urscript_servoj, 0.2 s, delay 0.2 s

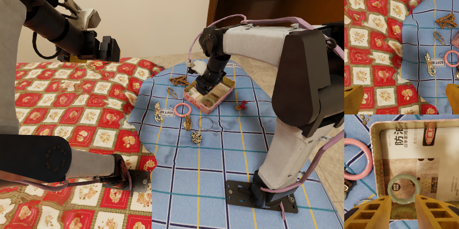R joints 24 111 87 -56 -4 -28, 363 -55 97, 13 14 -98, 80 -60 2, 28. L joints 13 78 101 -86 7 10, 274 271 306, 46 -2 -89, 1 -100 3, 94. Camera -57 -5 562, 52 13 -84, 12 -99 -8
servoj([0.4207, 1.9290, 1.5101, -0.9739, -0.0740, -0.4957]) # right
rq_move(180) # right
servoj([0.2227, 1.3669, 1.7633, -1.5008, 0.1230, 0.1779]) # left
rq_move(0) # left

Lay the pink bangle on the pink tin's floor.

servoj([0.7220, 1.9404, 1.4917, -0.9715, -0.0281, -0.1551]) # right
rq_move(157) # right
